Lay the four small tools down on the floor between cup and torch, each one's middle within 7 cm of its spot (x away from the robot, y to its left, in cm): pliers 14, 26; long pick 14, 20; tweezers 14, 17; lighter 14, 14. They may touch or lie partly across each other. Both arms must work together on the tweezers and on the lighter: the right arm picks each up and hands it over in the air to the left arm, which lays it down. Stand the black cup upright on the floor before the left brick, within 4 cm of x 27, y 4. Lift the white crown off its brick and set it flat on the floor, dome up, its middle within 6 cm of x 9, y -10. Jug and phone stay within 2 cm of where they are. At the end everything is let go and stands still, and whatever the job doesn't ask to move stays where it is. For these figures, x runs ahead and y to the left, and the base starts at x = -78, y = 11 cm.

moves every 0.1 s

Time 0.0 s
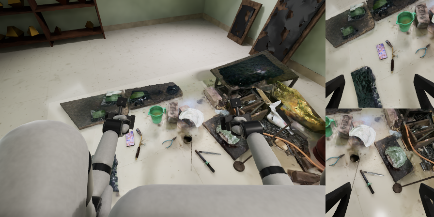C547 R587658379515566574598479499089e574605262 L447659382490567574598520496089e454604265

B505502496
R501498501 B509503493
R501497501 B514505490
R501498501 B517506489
R500498501 B518507488
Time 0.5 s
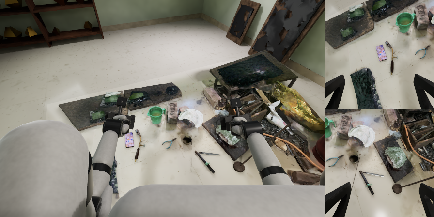C545 R588657385514566574598479500089e576603268 L448657387489567574598520497089e457603270

R500498501 B518507488
B518507488
B518507488
B518507488
B518506488
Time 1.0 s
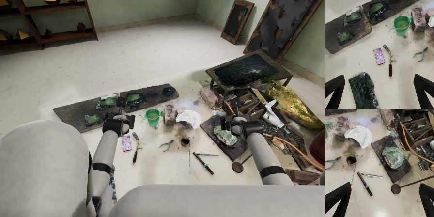C546 R586656379515566574598479499089e573602262 L446656383490567574598520496089e453602266

B518506488
B518506488
B518507489
B518507489
B518507488
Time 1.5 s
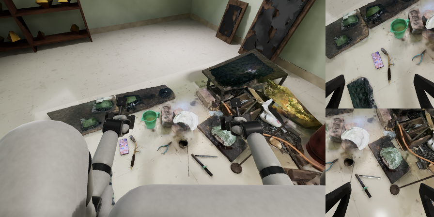C546 R584657383514566574598479500089e572603266 L444657385489567574598520497089e452603268

B518507488
B518507488
B518507488
B518507488
B518507488
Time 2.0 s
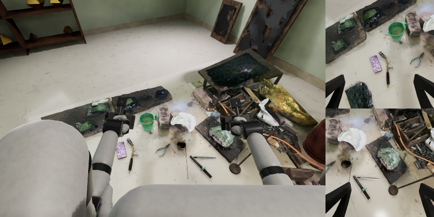C546 R588659380515566574598479499089e575606263 L448660384490567574598520496089e455605267

B518507488
B518507488
B518507488
B518507488
B518507489
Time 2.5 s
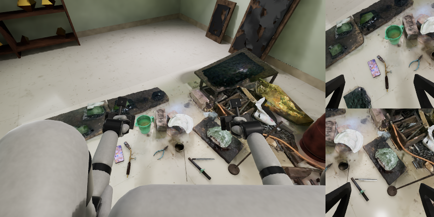C545 R592655380514566574598479500089e580601264 L452655382489567574598520497089e461601265

B518507489
B518507488
B518507488
B518507488
B518507488
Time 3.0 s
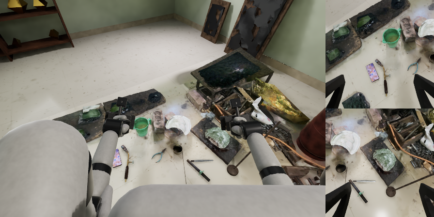C546 R589659382514566574598479500089e577605265 L448660384489567574598520497089e457605267

B518507488
B518506488
B518506488
B518506488
B518507488
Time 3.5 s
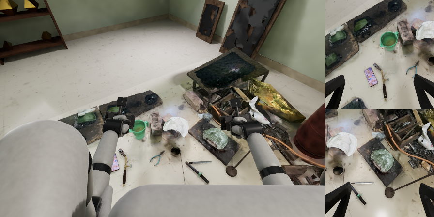C546 R587658381514566574598479499089e575605264 L447659384490567574598520496089e455604267

B518507488
B518507488
B518507488
B518507488
B518507488
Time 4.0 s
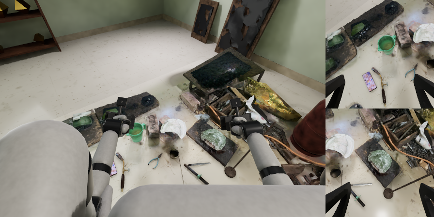C546 R587658383514566574598479499089e574604266 L447658385489567574598520496089e455604268

B518507488
B518507488
B518507489
B518507488
B518507488
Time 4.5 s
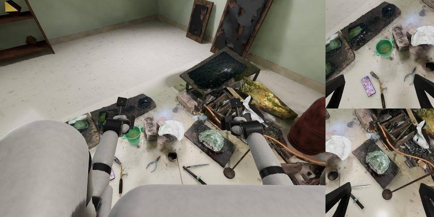C546 R588655380514566574598479500089e577601263 L448655382489567574598520497089e457601265

B517507488
B517507488
B517507488
B518507488
B518507488
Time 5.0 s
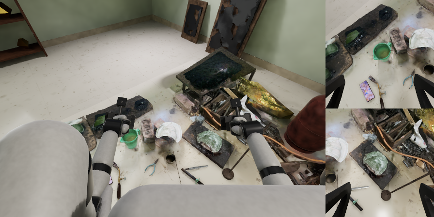C547 R590659384514566574598479500089e577605267 L450659386489567574598520496089e458605269

B518507488
B518507488
B518507488
B518507488
B518507488
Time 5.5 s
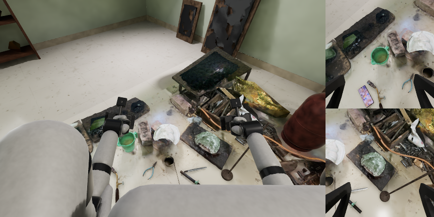C546 R585657381515566574598479499089e572603264 L445657384490567574598520496089e452603267

B518507488
B517507489
B517507488
B517507488
B518507488
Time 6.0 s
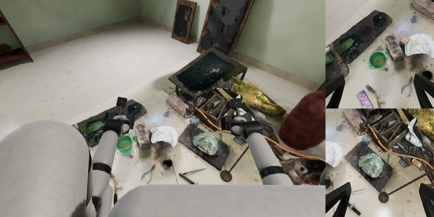C546 R588658382515566574598479499089e575604265 L448658385490567574598520496089e456604268

B518506488
B518506488
B518506488
B518506488
B518506488
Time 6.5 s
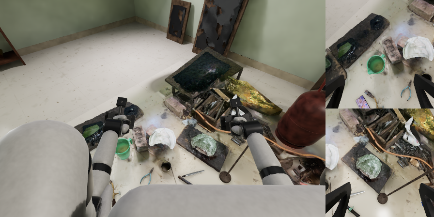C546 R589659382514566574598479499089e576605265 L449660385489567574598520496089e457605268

B518506488
B518505489
B518505489
B519505488
B519505488
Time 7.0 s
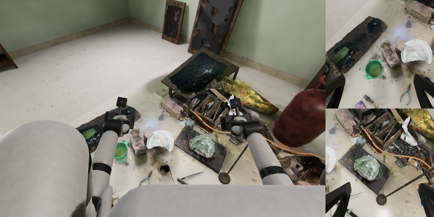C547 R589658380514566574598479499089e577604263 L449658383489567574598520496089e457604266

B519505488
B519505488
B518506488
B518506488
B518506488
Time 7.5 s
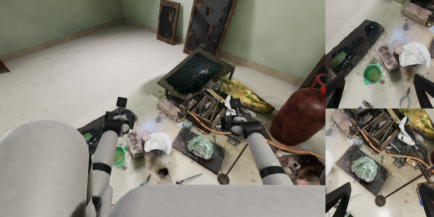C546 R588657382514566574598479500089e576603265 L448657384489567574598520497089e456603267

B518505488
B519505488
B519505488
B519505488
B519505489
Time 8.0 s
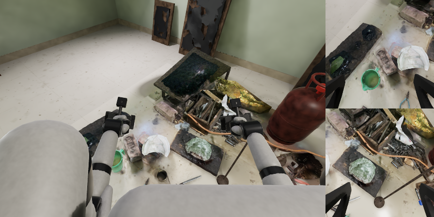C546 R587660382514566574598479500089e575607265 L447661384489567574598520497089e455607267

B518505489
B513504492
B509502495
hold
hold
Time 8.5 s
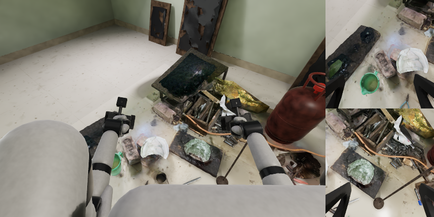C546 R588658380515566574598479499089e575604263 L448658383490567574598520496089e456604266

hold
hold
hold
R494502495498494500460 L502510500499502500500
R488504490497488499460 L504521500498504500500
R488507487496487499460 L507532500496506499500
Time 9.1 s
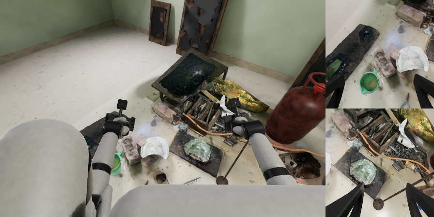C546 R587656380510566575598479506055e578604262 L448662383491567573598520494089e456603267

R489511486495490499481 L510535501496508499500
R491508488496491499500 L509533503497508499500
R490505491497490500500 L511531504497508499500
R491505490496490500500 L511532504496508499500
R491506490496491499500 L511532505497508499500
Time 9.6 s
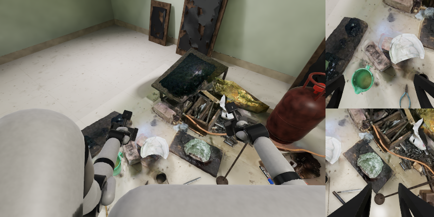C546 R581660374497571571594479525034e585602258 L451684382501574568596518478089e459599278

R492504494498494500500 L509518506499505499500
R492515491497492500500 L509516507498505499500
R489526488496488500500 L511524508498507498500
R492525490497491499500 L509520507499505498500
R493529491497491499500 L518526501498505497500
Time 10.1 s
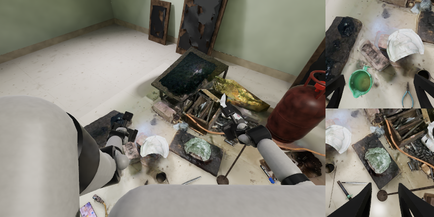C546 R576661372487575565590481540034e588598259 L451686386507575565594517471089e464590291

R494518495499493500500 L517520500498504498500
R493524493498491499500 L507524498497504500500
R495517496499494499500 L503518500498503500500
R494526493498491499500 L504523499498504499500e506521503
R496518495498494500500 L504518501498503499500e506517503
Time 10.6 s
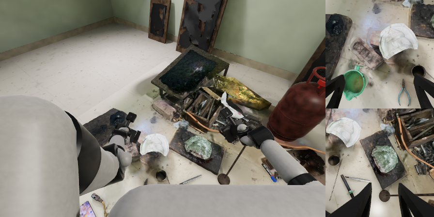C546 R573664371480576562584482551034e592599260 L453690386511578562593515465089e466593293

R495526492497492499500 L508523501498504499500
R495518495499494500500 L510517504499504499500
R496527492498492499500 L507522502498504499500
R497519495499494500500 L504517502498503499500
R496528491497491499500 L505522501498504500500
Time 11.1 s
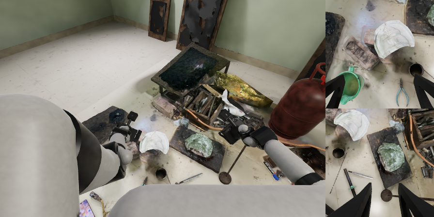C546 R574664369473578556578483561034e599596261 L459689388515579559591512461089e469591295

R497519495498494499500 L503517502498504500500
R497525493498492499500 L505523500498505500460
R499518495499494500500 L504517502499504500460
R498526493498492499500 L506523499498504500463
R498519495498494499500 L504518500498503499484
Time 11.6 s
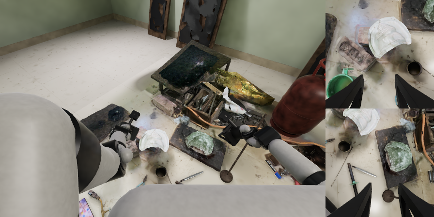C546 R572661366467580550570485570034e602590261 L462686388519580556589510455038e470587296

R498527493497492499500 L504523499497504500500
R501521495498495499500 L501518501498504500500
R500527494498493499500 L503523500498505500500
R501522494498495500500 L501518502498503500500
R500528493498493500500 L503523500498504500500
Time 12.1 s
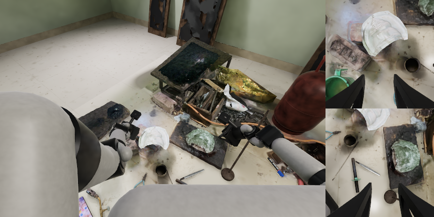C546 R570663362463581545563486576034e602590259 L462688385523582552586508450037e467589294

R502521494498495499500 L503517502498504500500
R501528493498493499500 L504522500498504500500
R502521495498495499500 L501517501498503500500
R501528494498493499500 L503523498498504501500
R502522495498495499500 L501519500498504500500e503520501
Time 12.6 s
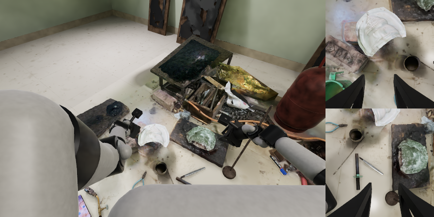C546 R571663360458582538554488583034e606587260 L464687386526584548583506445037e468588296

R502529493497494499500 L503523499498504500500e504525500
R501522494498496500500 L503518501498503499500
R500514497 L506511502
R502522494498495499500 L506517499499503500500
R500517496499495500500 L504513502499503500500
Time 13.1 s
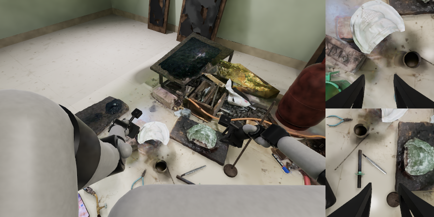C546 R565663360456583534549490586034e600586262 L459687389528585545580505440037e462588300

R502528493498494499500 L506521500498504500500
R502522494498496499500 L503517502498504500500
R502516496 L502512502
R502522495498496500500 L503516499499503500500
R499517496499496500500 L503515501498503500500
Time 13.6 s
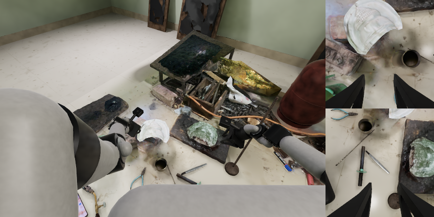C546 R569664356454584529543492590034e606585261 L464686387530585543579503438037e466587297

R501528494498495499500 L505522499498504500500
R501522495498496499500 L503517503498504500500
R501530493497494499500 L505523499498504500500
R502521496499496499500 L503518501498504500500
R501528495499495500500 L504523499498504500500
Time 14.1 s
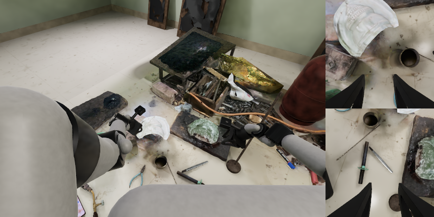C546 R567662350454585525537493593034e603582257 L466682385534586537573501432037e463585297

R501522495499497500500 L503517501498503500500
R501516496 L501512500
R502524495498496499500 L503516499499503500500
R500519496498496500500 L502514501498504500500
R501529494498496499500 L504522499498505500500
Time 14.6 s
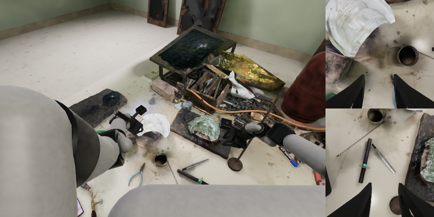C546 R571664353451585519527494596034e611582263 L469683383535587535574498432037e470586296

R500522496498497500500 L502517502498504500500
R500515496 L500513501
R502522497499497499500 L501517500499503501500
R500517498 L501515500498503500500
R500528495499496500500 L503523497498504500500e505525500
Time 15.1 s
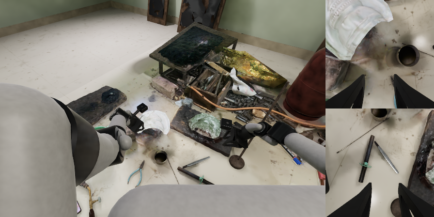C546 R570664351451586517525495597034e609582262 L469682385537588530569496427037e467585298

R500523495498497500500 L501518500498503500500e504522501
R501516496 L502512501
R501522497499497500500 L508516500499503499500
R501517498 L506514501498503499500
R502529495498497499500 L507521500498504499500
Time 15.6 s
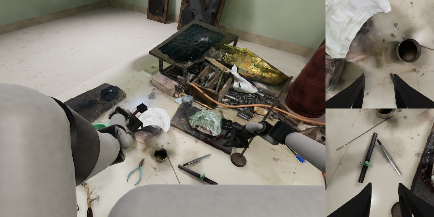C546 R571661351450586514521497598034e611579264 L471678385538589527566494425037e469582300

R501523495498498499500 L504516503499503499500
R500517496 L503513501
R501523497499497500500 L503517499499503500500
R500519497 L503514501498504500500
R502529496498497499500 L506522499498505500500
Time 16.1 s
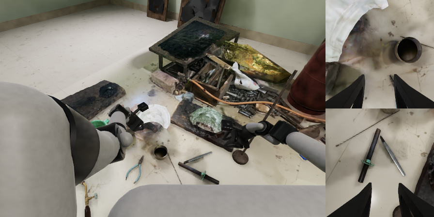C546 R571661348450586511517498599034e610579262 L472677384540589523563492422037e469582299

R500523496 L503517503498504500500
R501516497 L501513501
R500523497499498500500 L503516501500503501500
R500518498 L502514500498503500500
R501529496499498500500 L504521498498504500500
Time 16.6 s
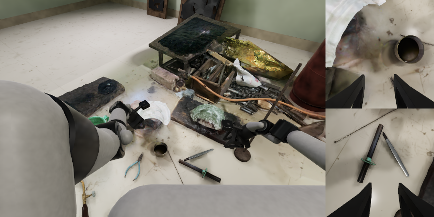C546 R571661349450586508514498599034e612579264 L473674385541589520560490420037e469581300

R500522496 L503516502498503500500
R501517496 L502513501
R500525496498499500500 L503517500499503500500
R499520497 L502514501499503500500
R500529497499499500500 L504522498498504500500
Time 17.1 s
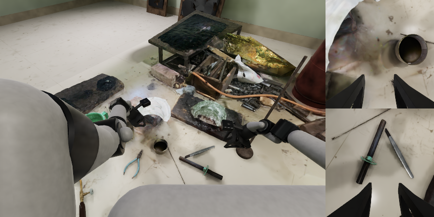C546 R570660347450586507513499599034e611577263 L474671385542589516556488418037e469579301

R501522497 L503517500498504500500
R500517497 L502513500498503500500
R501523497499499500500 L503516502498504500500
R500529498499498500500 L504519501499504500500
R500523498 L505518501498503499500
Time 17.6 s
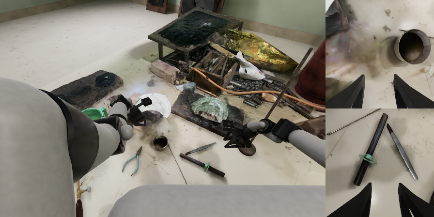C546 R573661347450586506511499599034e613579263 L477672385543590511551486415037e471579302

R500523497 L503518501498503499500
R500516498 L501511502
R501517498 L501512501499502500500
R501517498 L501512500
R500517498 L501511501499502500500
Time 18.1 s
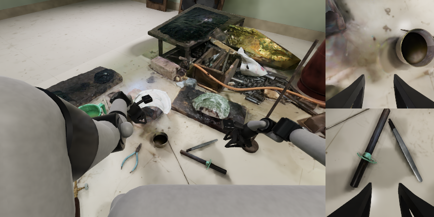C546 R571654350450586506510499599034e613572266 L477662389544589509549484414037e470572306

R500515499 L502511500499503500500
R500513499 L501509500
R500512498 L501508500499502501500
R501511498 L502508499
R501512499 L502508500499502500500
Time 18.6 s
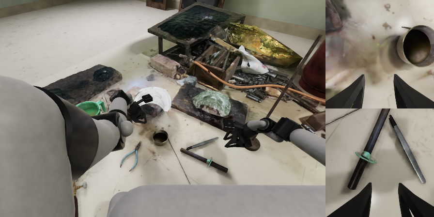C546 R569657349450586506509499600034e611576265 L475665387544590507548483414037e468575305

R500510499 L503506500
R500506498 L502504500
R501503498 L501502500
R500502499
R500502499 L502501499
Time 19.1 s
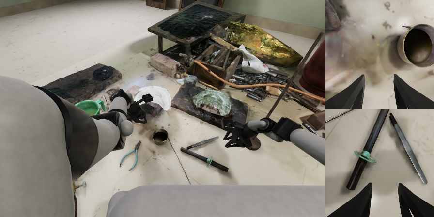C546 R573656346450586506510499600034e614574262 L479663384544590506547483413037e472573302

R500502499 L502502499
R501502499 L501502499
R500502499
R500502499
R500502499
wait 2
L498502501501499500500e499503499
L491502506503495501500e497506497
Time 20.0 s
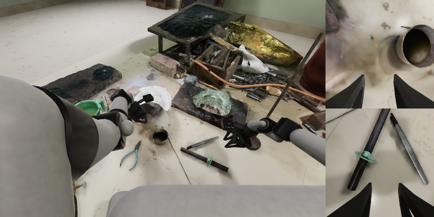C546 R573656345450586505510500599034e614574262 L480662385544590506546483413037e471574302

L481503512507490502500e494511493
L471506514509486503500e490517489
L464508512510483504500e486521484
L461508511511481504500e484523480
L463508507512480503500e484524477
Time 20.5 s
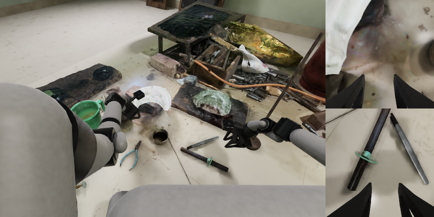C546 R573656345450586505510500599034e614574262 L469662392537588530565498424037e468581297

L466509500511480503500e482526473
L474511492509482503500e482526470
L483513483506483502500e483524468
L493515475503485500500e483522467
L502519467501487499500e484520466
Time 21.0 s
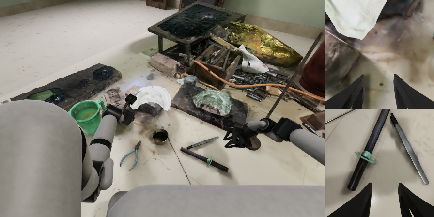C546 R573656345450586505510500599035e614574262 L460664389522582553586510450037e459593281

L508521461498489499500e485518466
L515523455495491498500e487515467
L519521454494494498500e488512469
L520519455494496498500e489509472
L518517459494497499500e491507477
